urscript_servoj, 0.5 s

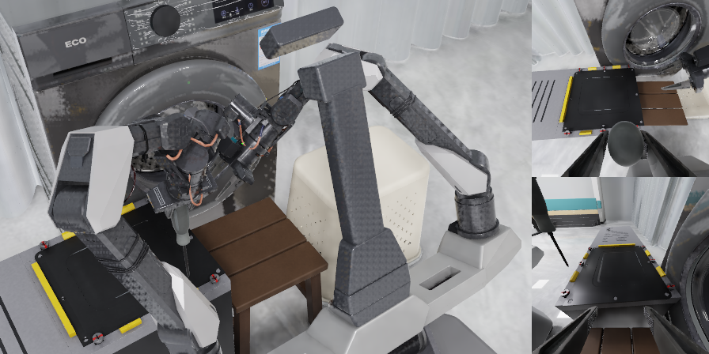R joints 45 125 -86 -2 22 -44, 341 88 487, 4 77 -63, 100 -5 0, 50. L joints -62 67 -54 50 38 -48, 200 236 622, 38 -1 -93, -7 -100 -1, 32. Camera -581 575 1467, 61 -42 -67, -56 -83 0
servoj([0.7780, 2.1743, -1.5059, -0.0301, 0.3795, -0.7596]) # right
rq_move(112) # right
servoj([-1.0892, 1.1668, -0.9398, 0.8793, 0.6571, -0.8363]) # left
rq_move(162) # left

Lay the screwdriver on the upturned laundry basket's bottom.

servoj([-0.9236, 1.2667, -1.1102, 1.1368, 0.6719, -1.3765]) # left
rq_move(255) # left
